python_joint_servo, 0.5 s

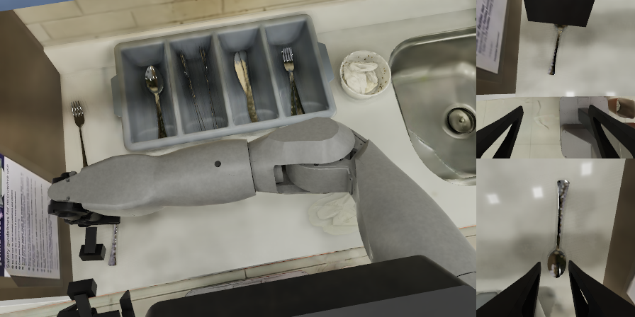R joints -59 5 95 80 31 -6 85, 368 290 84, 1 -3 -100, 12 99 -3, 39. L joints -59 -8 20 -145 -10 48 28, 186 303 110, 57 -1 -82, 1 -100 1, 89. Camera 177 33 991, 29 -5 -96, -16 -99 0
right.servo_j([-1.030, 0.083, 1.650, 1.404, 0.547, -0.097, 1.486])
right.gripper.move(0.039)
left.servo_j([-1.030, -0.145, 0.341, -2.533, -0.178, 0.843, 0.493])
left.gripper.move(0.089)

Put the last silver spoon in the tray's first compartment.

right.servo_j([-1.013, 0.097, 1.656, 1.394, 0.561, -0.131, 1.473])
right.gripper.move(0.029)
